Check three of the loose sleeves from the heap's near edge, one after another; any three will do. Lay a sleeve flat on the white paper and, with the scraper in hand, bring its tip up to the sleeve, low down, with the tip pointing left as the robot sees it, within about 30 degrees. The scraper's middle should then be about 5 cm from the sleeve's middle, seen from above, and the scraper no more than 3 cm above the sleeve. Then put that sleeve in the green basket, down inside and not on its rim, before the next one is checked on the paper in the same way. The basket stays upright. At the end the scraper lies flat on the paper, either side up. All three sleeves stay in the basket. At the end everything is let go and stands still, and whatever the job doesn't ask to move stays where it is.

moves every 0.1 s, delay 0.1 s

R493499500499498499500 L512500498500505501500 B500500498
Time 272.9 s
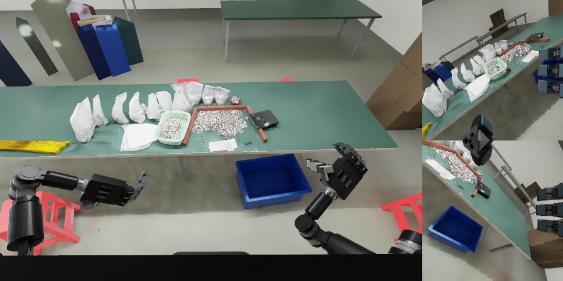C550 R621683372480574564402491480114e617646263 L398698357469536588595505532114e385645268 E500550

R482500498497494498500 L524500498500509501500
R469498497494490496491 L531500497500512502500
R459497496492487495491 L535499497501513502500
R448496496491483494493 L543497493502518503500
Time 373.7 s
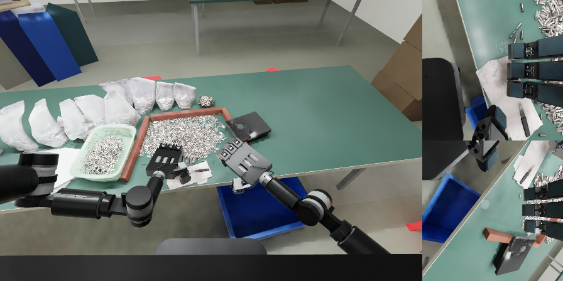C551 R522672350516598515506514401080e620641258 L467687358506597478450522584029e382620309 E500550

L476486508501498500500
L465479512502497499500
L454473516503497500500
L449470518503496500500
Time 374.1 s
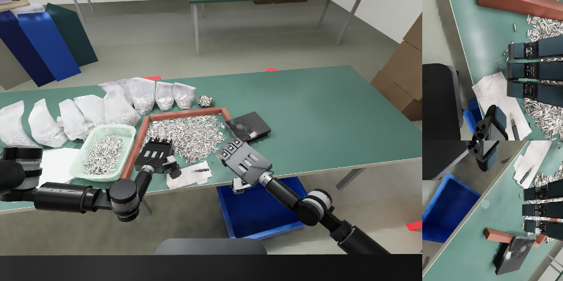C551 R522672350516598515506514401080e620641258 L456680362507598480448521583029e373615311 E500550

L445474519503496500500
L442480519503496500500
L439489521503496500500
L439496521502496500500
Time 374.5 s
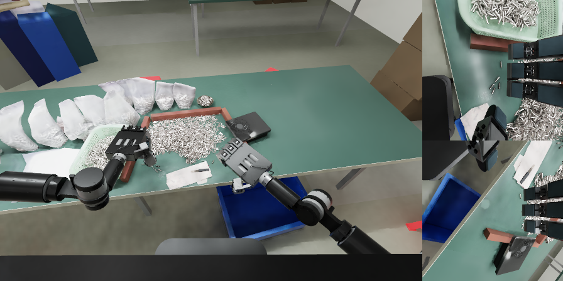C551 R522672350516598515506514401080e620641258 L432670370509598485443518581029e354604312 E500550

L438499520502496500500
L438500520503496500500e465480480
L439500520503497501500e470482480
L440501519502497501500
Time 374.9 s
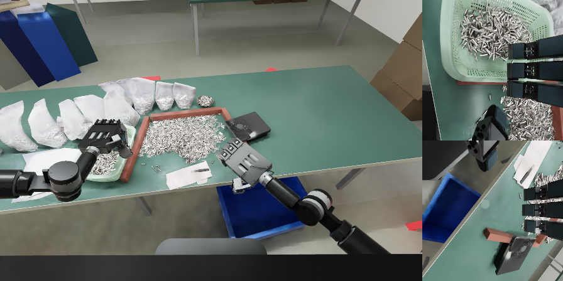C551 R522672350516598515506514401080e620641258 L406669379511599489439515578029e339595306 E500550

L454509515502497501500
L467518510
L484526504
L496531501
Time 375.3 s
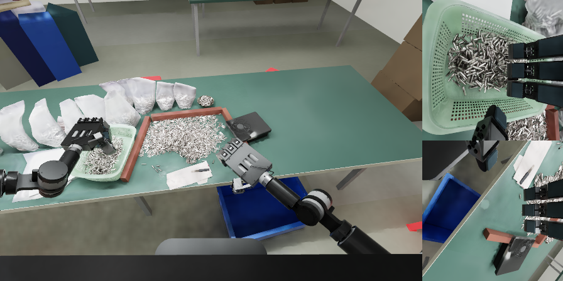C551 R522672350516598515506514401080e620641258 L387675386510599492436512576029e334592302 E500550

L501525499
L501518499
L500509500
L500502500
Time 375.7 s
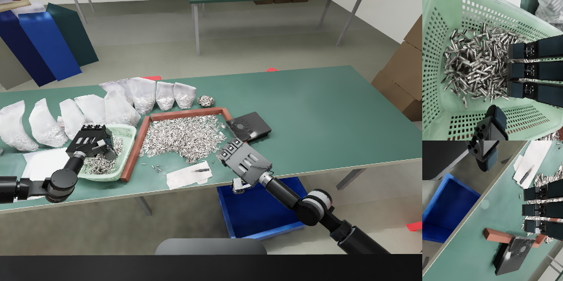C551 R522672350516598515506514401080e620641258 L387684385510599492437513576029e337596302 E500550

hold
hold
L501499494501499500512
L501498489501499500512
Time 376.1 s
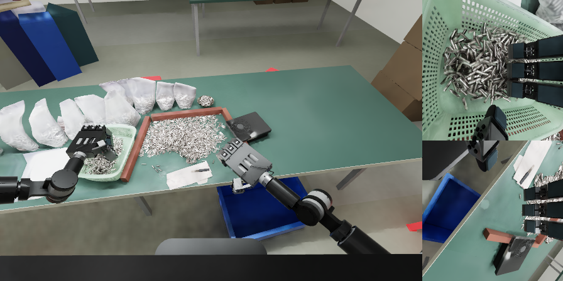C551 R522672350516598515506514401080e620641258 L387683385510599492436512576034e337596302 E500550

L501497484500500500518
L501496481500500500517
L500493482501499500518
L500491483501500500514
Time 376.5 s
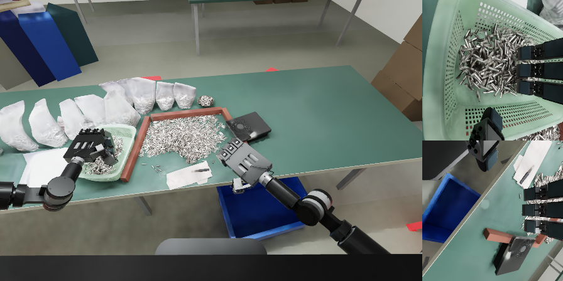C551 R522672350516598515506514401080e620641258 L389681377511599493436512576068e334595300 E500550

L500476486500500500510
L500463489500500500507
L501461474500500500514
L503464457500499500513
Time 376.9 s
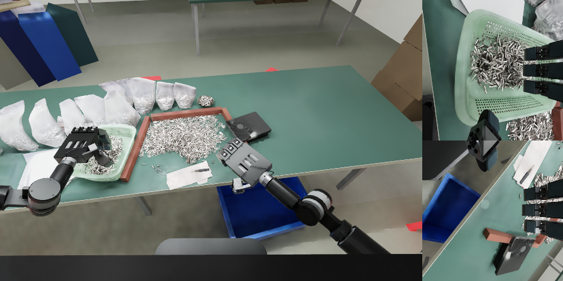C551 R522672350516598515506514401080e620641258 L390670371511599494436512576083e331590298 E500550

L504476454
L504485457
L503490470
L501494482
